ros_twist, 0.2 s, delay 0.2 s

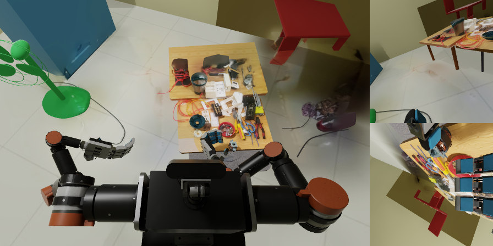R 385 -186 105, 43 -90 -11, -90 -43 -3, 41, tips -99 -63 138, -104 -118 138, -76 -131 134, -51 -149 132. L 394 491 160, 94 3 -35, 3 -100 -1, 145, tips -104 35 147, -157 205 127, -127 222 126, -95 235 127. Camera -127 14 1303, 49 3 -87, 1 -100 -2

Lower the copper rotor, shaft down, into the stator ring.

right_twist: {linear: {x: -0.003, y: -0.001, z: -0.004}, angular: {x: 0.00, y: 0.01, z: -0.01}}
right_gripper: {position: 0.044}
right_thumb: {thumb_x: 0.000, thumb_y: 0.000, thumb_z: 0.000}
right_index: {index_x: 0.000, index_y: 0.000, index_z: 0.000}
right_middle: {middle_x: 0.000, middle_y: 0.000, middle_z: 0.000}
right_ring: {ring_x: 0.000, ring_y: 0.000, ring_z: 0.000}
left_twist: {linear: {x: 0.000, y: 0.000, z: 0.000}, angular: {x: 0.00, y: 0.00, z: 0.00}}
left_gripper: {position: 0.144}
left_thumb: {thumb_x: 0.000, thumb_y: 0.000, thumb_z: 0.000}
left_index: {index_x: 0.000, index_y: 0.000, index_z: 0.000}
left_middle: {middle_x: 0.000, middle_y: 0.000, middle_z: 0.000}
left_ring: {ring_x: 0.000, ring_y: 0.000, ring_z: 0.000}
